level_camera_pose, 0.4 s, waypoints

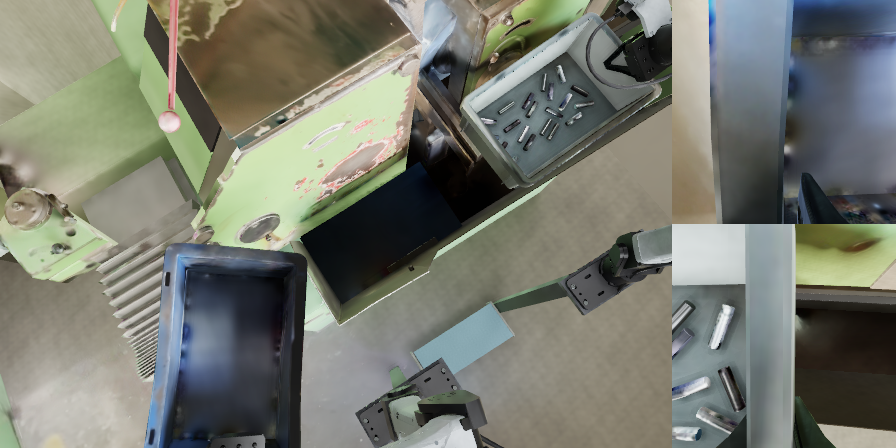R 407 730 469, -34 88 34, 81 9 58, 12. L -222 658 -155, -50 86 6, 4 -5 100, 15. Camera 1274, -10 96 25, 99 10 0
R602683367466588534581509558012 L445664211450586506504495600015

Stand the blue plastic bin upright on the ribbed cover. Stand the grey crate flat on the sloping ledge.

R581684358467588534584510554000 L426668201454589492473494596000
